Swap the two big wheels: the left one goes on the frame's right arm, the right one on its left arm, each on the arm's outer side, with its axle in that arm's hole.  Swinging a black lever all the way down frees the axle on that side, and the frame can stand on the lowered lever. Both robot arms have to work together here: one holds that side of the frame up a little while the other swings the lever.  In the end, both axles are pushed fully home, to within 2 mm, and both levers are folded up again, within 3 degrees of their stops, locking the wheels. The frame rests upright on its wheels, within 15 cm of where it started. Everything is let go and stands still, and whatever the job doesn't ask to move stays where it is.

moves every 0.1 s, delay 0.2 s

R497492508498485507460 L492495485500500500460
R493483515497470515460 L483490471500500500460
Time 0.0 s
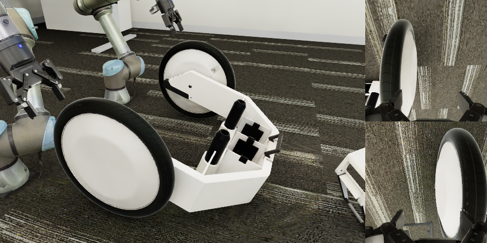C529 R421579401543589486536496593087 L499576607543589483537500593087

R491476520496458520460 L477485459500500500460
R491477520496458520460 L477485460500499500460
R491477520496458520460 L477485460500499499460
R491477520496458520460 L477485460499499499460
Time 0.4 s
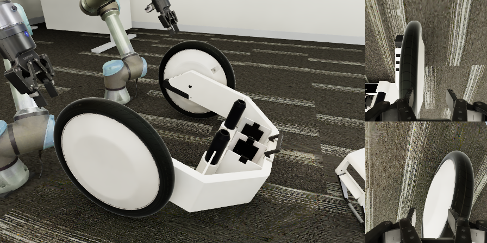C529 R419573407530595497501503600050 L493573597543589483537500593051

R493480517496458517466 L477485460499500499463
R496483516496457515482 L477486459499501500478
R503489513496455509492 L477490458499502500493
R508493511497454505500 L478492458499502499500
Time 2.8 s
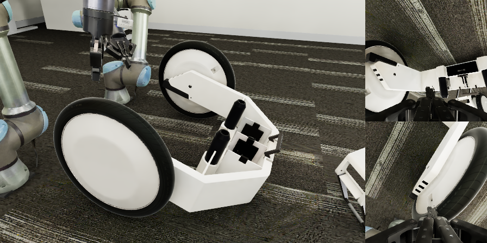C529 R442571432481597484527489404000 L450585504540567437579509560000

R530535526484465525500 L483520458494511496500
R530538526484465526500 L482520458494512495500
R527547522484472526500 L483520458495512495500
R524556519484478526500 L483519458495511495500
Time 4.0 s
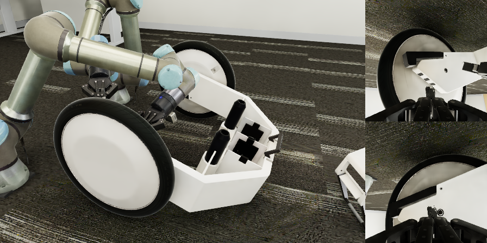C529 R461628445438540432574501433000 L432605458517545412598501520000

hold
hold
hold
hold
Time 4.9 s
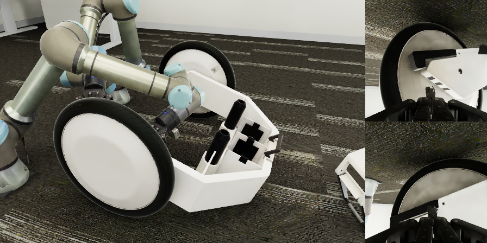C529 R461636443433534434570500428000 L428611447514542411599500516000

L491519490
L493515503
L493515503
L494516503
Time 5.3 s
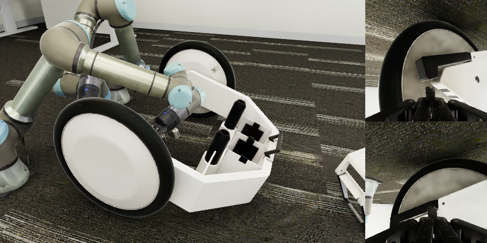C529 R461636443433534434570500428000 L424618438514542411599500516000

L493517503
L493526503
L492532503
L495544503
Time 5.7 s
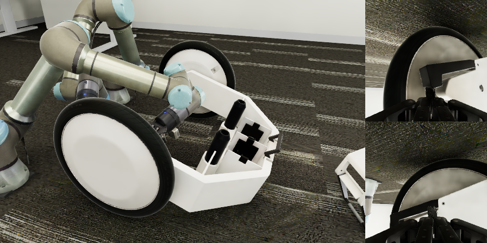C529 R461636443433534434570500428000 L422623439514542410599500516000

L497548502
L502557500
L504559499
L510559496
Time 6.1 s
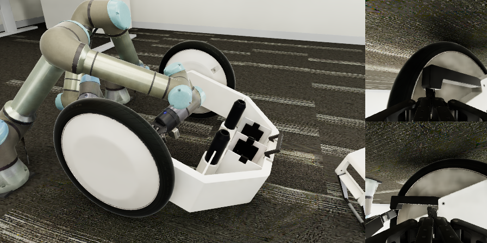C529 R461636443433534434570500428000 L420638439514542410599500516000

L515556494
L519547492
L520540492
L517503494495497499500
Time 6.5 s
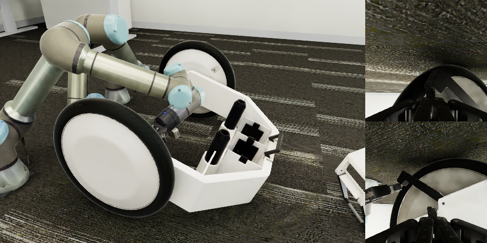C529 R461636443433534434570500428000 L424657438514542410599500516000

L515473496490495498500
R486513498 L513453497486493497500
R473525497 L513454495487494497500
R463535496 L513461492488495497500
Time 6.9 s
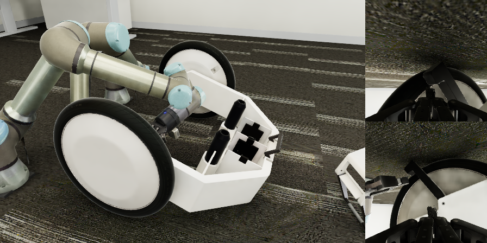C529 R461637443433534434570500428000 L430657436518535408598500520000

R464535495 L515465491490495497500
R463535495 L516470490490495497500
R463535495 L517473490491495498500
R468525489 L511483493494497499500
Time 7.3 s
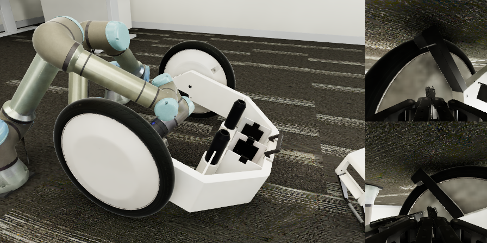C529 R449648442433534434570500428000 L435642433526520406597500526000

R473517483 L505494497
R479506478 L500502500
R481503478 L500502500
R489500485 L500502500
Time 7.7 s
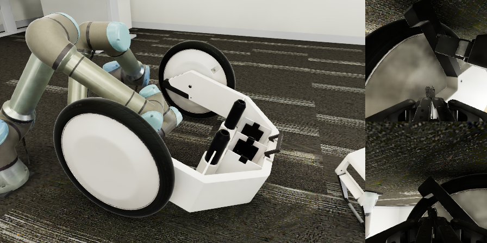C529 R438657438433534434570500428000 L438636431529513405596500530000

R495501493
hold
hold
hold
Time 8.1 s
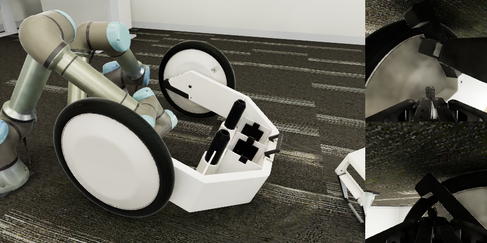C529 R434657434433534434570500428000 L438637431529514405596500530000

L500499500
R499501499 L500498500
L500496500
R500501499 L500494500
L500492501
R501501500 L500492501
R501501500 L501491501
L502490501
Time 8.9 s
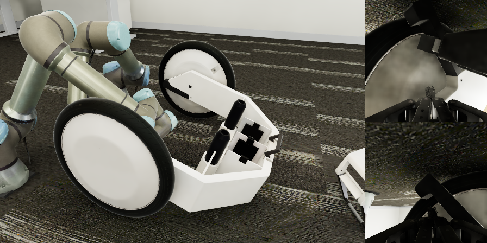C529 R434657433433534434570500428000 L438636431529514405596500530000

L502488501
R500500500 L503486502
R499499500 L503485502
R499498500 L503484502
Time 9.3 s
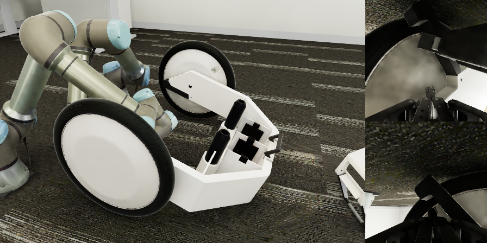C529 R434657433433534434570500428000 L438635431529515406596500529000

R498497500 L503485501
R498496501 L504484501
R498496501 L503484501
R498496501 L503484502
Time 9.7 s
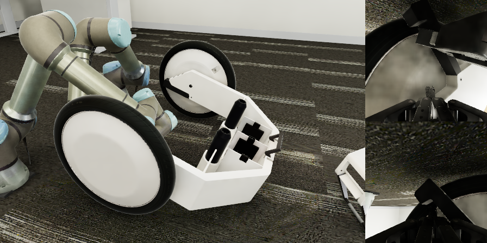C529 R434657433433534434570500428000 L439633431529515406596500529000

R498497501 L503484502
R497497501 L503484502
R498497502 L503484501
R498496502 L503485502
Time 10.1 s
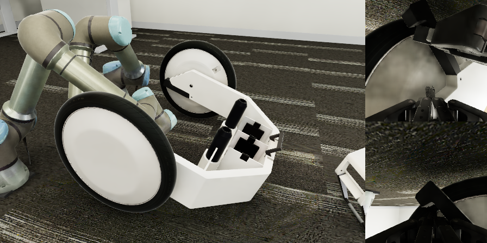C529 R433656433433534434570500428000 L440631432529515406596500529000

R503500500 L503487501
R508503497 L502488501
R512507495 L502490500
R513508494 L502490500
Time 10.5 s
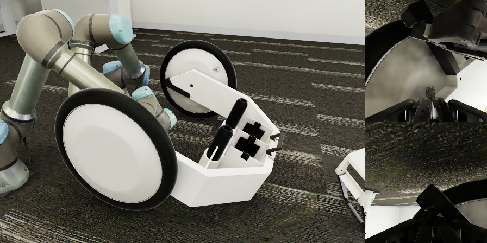C529 R433656434433534434570500428000 L440629432529515406596500529000

R512507495 L502490500
R513506495 L502490501
R514505494 L502490501
R513505494 L502490501
